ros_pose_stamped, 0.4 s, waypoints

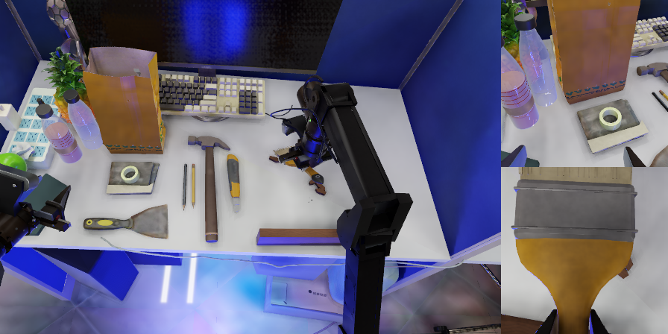R 428 -254 118, -4 -5 -100, 30 -95 4, 20. L 335 299 201, 88 -33 -34, -35 -94 0, 61. Camera 0 -5 846, 50 -12 -86, -7 -99 10
right_pose: {position: {x: 0.4277, y: -0.2538, z: 0.1177}, orientation: {x: 0.988, y: 0.150, z: -0.021, w: 0.022}}
right_gripper: {position: 0.0204}
left_pose: {position: {x: 0.3352, y: 0.2991, z: 0.2008}, orientation: {x: 0.807, y: -0.144, z: 0.563, w: 0.103}}
left_gripper: {position: 0.0613}

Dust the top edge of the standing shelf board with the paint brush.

right_pose: {position: {x: 0.4613, y: -0.2059, z: 0.0833}, orientation: {x: 0.981, y: 0.194, z: 0.009, w: 0.019}}
right_gripper: {position: 0.0000}
left_pose: {position: {x: 0.3352, y: 0.2990, z: 0.2011}, orientation: {x: 0.808, y: -0.144, z: 0.563, w: 0.102}}
left_gripper: {position: 0.0610}
